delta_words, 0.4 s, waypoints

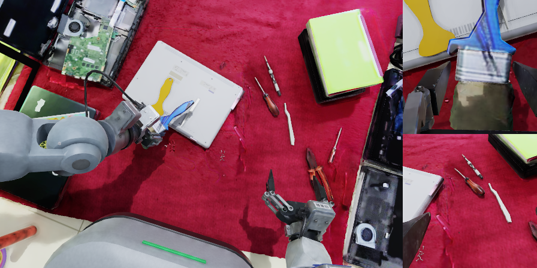R 215 524 -35, 12 58 81, 99 0 -15, 101. L -136 659 97, 27 93 25, 67 0 -74, 62. Camera 758, 0 99 11, 100 0 0

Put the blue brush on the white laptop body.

L left 47 down 13 away 132 tipaway 1 ccw 15 close 41
